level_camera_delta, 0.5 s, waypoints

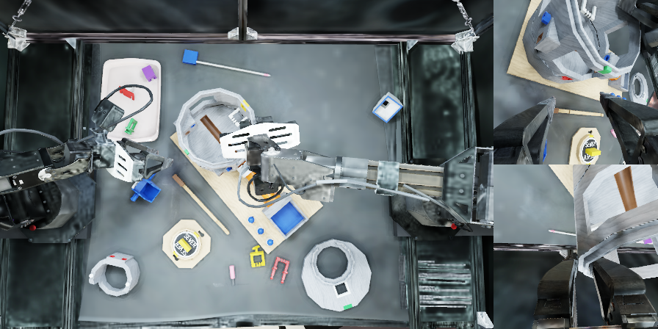R 27 691 163, -9 86 50, -99 -1 -17, 10. L -172 696 86, 72 67 17, 67 -62 -41, 52. Camera 846, 2 99 10, 100 -2 0

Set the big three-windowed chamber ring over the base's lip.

R499503500500500500490 L500500500500500500501
